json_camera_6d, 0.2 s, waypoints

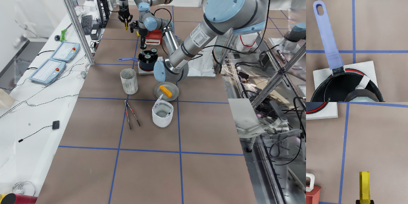R -242 -705 1441, 0 57 82, -100 5 -4, 15. L -85 -471 1311, -9 53 85, 5 -85 53, 56. Camera 1017, 0 -57 -82
{"right": {"position": [-0.242, -0.705, 1.441], "rotation": [0.061, 0.819, -0.570, -0.998, 0.049, -0.036], "gripper": 0.015}, "left": {"position": [-0.085, -0.471, 1.311], "rotation": [-0.995, -0.092, -0.047, 0.053, -0.846, 0.531], "gripper": 0.056}}

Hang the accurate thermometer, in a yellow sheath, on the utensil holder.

{"right": {"position": [-0.242, -0.705, 1.441], "rotation": [0.060, 0.819, -0.570, -0.998, 0.048, -0.037], "gripper": 0.000}, "left": {"position": [-0.083, -0.499, 1.266], "rotation": [-0.994, -0.094, -0.052, 0.053, -0.847, 0.528], "gripper": 0.016}}
